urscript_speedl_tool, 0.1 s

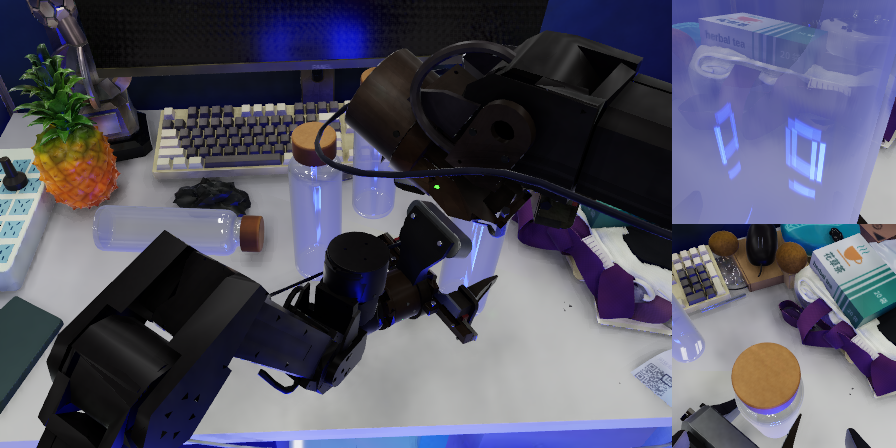R 141 363 410, 30 62 72, 93 -2 -37, 74. L 160 555 461, 85 14 51, 52 1 -86, 62. Camera 625, 0 72 69, 100 0 0

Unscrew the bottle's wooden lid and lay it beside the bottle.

speedl(in_tool([-0.001, -0.007, 0.080, -0.23, 0.00, 0.21]), a=5) # right
rq_move(39) # right
speedl(in_tool([0.019, -0.008, 0.000, 0.04, 0.07, 0.14]), a=5) # left
rq_move(192) # left
